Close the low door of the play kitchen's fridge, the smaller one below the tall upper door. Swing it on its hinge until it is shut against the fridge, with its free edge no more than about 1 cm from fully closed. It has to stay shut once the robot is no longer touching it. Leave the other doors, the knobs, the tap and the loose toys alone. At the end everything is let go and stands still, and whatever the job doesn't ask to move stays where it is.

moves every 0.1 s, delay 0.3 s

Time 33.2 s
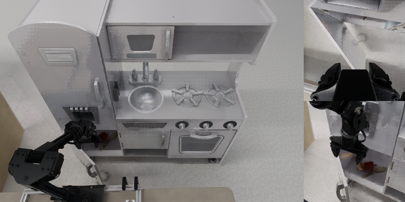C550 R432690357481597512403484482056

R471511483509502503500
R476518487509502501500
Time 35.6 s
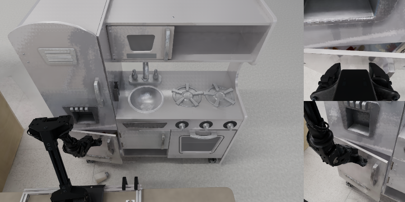C550 R431711377504568573400499506056

R500502505500496499500
R500502506501496499500
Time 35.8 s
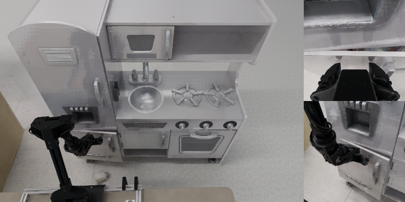C550 R432711379504567574400499506056

R500502506501496499500
R499503503
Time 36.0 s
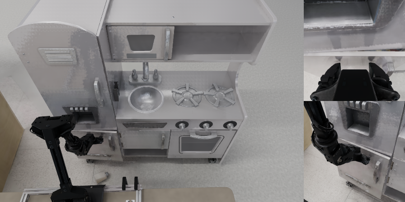C550 R432711380503566575400499504056

R499502502
R498502500
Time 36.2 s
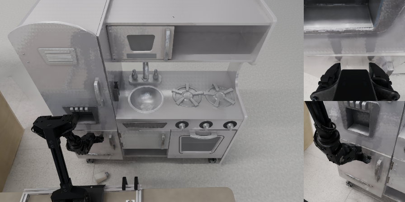C550 R432711381502566575400500502056

R498502500
R498502500
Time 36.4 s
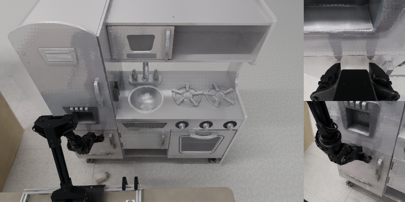C550 R433711382501565576400500502056

R498502500
R498502500
hold
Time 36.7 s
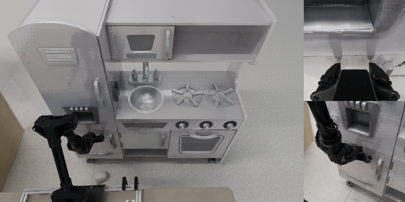C550 R433711382501565576400500502056

hold
hold
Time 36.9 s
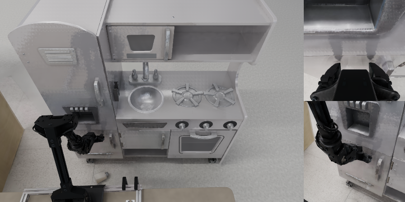C550 R432711382501565576400500501056

R499496488
R500493480
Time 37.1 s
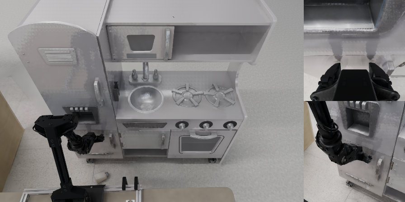C550 R432711382501565576400500501056

R500492482
R500482477
R500472473
R501479481
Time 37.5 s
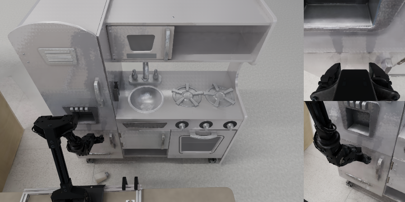C550 R433710379501565576400500501056

R500492492
R500500496
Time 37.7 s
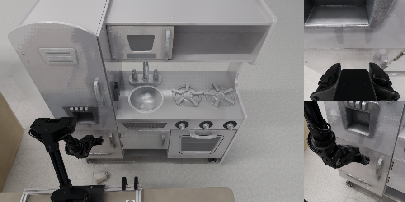C550 R433708377501565576400500501056

R500500496
R500500496
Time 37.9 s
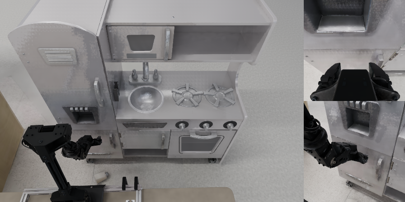C550 R433702373500563578400499501056

R500501495
R500500497
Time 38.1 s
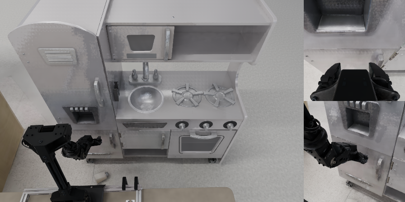C550 R433702373500563577400499501056

hold
hold
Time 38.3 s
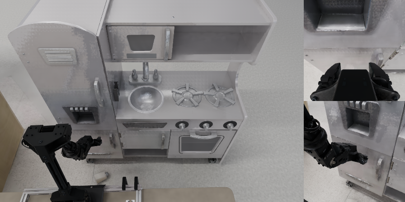C550 R433702373500564577400499501056

hold
hold
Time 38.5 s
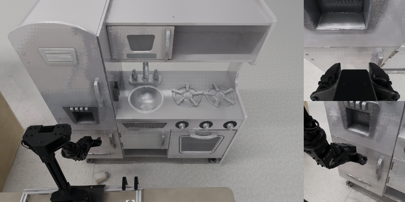C550 R433702372500564577400499501056

hold
hold
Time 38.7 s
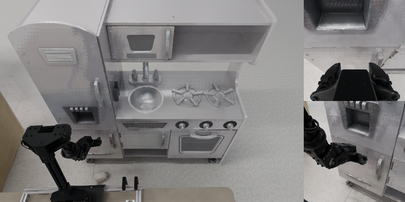C550 R433702372500564577400499501056

hold
hold
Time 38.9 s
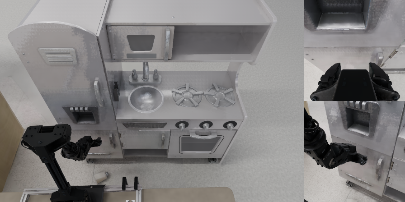C550 R433702372500564577400499501056

hold
hold
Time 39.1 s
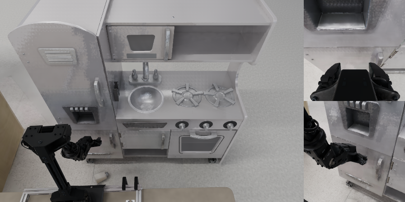C550 R433702372500564577400499501056

hold
hold
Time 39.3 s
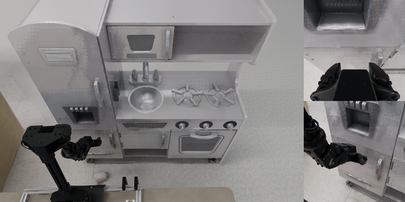C550 R433702372500564577400499501056

hold
hold
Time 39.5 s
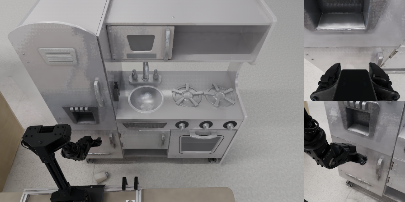C550 R433702372500564577400499501056

done
